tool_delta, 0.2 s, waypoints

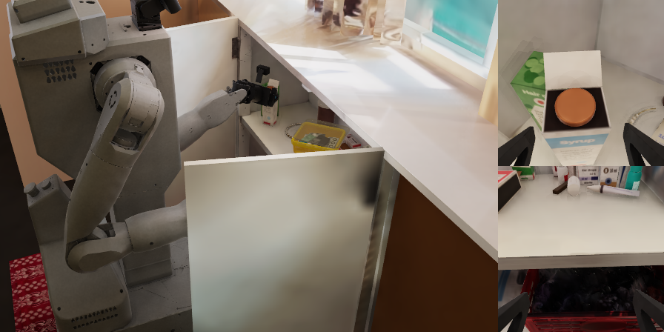R 147 1078 1338, 86 37 35, 36 2 -93, 88. L 73 964 1878, 50 45 74, 83 -1 -56, 73. Camera 1613, 0 56 83, 100 0 0

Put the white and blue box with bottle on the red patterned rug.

L505499517501498500490
